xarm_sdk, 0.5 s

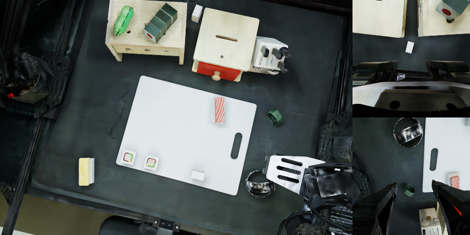R -93 -224 184, 1 0 -100, 5 100 0, 52. L 334 49 163, -12 0 -99, -9 100 1, 52. Camera -106 13 721, 13 3 -99, 21 -98 0
right.set_servo_cartesian([-93.4, -224.3, 184.3, 179.9, 0.6, 177.1])
right.set_gripper_position(692)
left.set_servo_cartesian([334.4, 49.0, 163.1, 179.6, -6.9, -174.5])
left.set_gripper_position(698)

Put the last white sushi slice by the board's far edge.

right.set_servo_cartesian([-93.4, -224.2, 184.5, 179.8, 0.7, 177.1])
right.set_gripper_position(696)
left.set_servo_cartesian([326.6, 43.4, 123.4, 178.7, -9.7, -178.8])
left.set_gripper_position(703)
